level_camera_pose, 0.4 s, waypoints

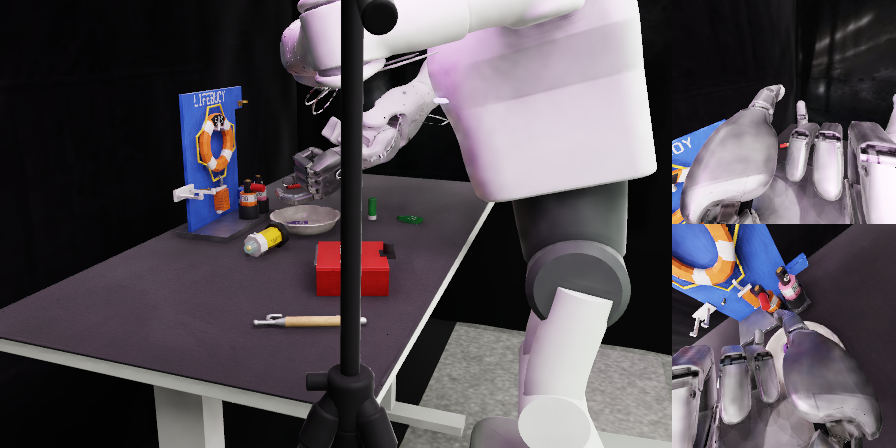R -113 299 1301, -92 17 35, 31 -21 93, 31, tips -52 -75 196, -48 -116 196, -28 -78 95, -8 -81 90, 11 -88 80. L -33 23 1396, -11 -50 86, 67 60 43, 30, tips -49 80 190, -48 118 191, -28 84 91, -7 86 85, 10 93 75. Camera 391, 0 28 96, 100 0 0
R472575575408517535531479593031t500500500i500500500m500500500r500500500l500500500 L492506599489450586567560543030t500500500i500500500m500500500r500500500l500500500

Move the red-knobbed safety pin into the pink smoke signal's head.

R470576576408517535532479592030 L494503600492449586566562543032t500501500i500499500
